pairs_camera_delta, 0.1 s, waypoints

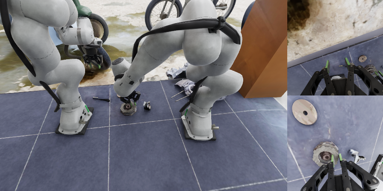R -70 57 1009, 18 68 71, 96 -29 3, 22. L -368 -219 1140, 0 73 69, 100 6 -6, 62. Camera 788, 0 -72 -69

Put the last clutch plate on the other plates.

R: position x=+0 y=-2 z=+1 rotation rx=-0.1 ry=+0.8 rz=-0.5 grip=-22 | L: position x=-1 y=+0 z=+0 rotation rx=+0.0 ry=-0.1 rz=+0.0 grip=+1
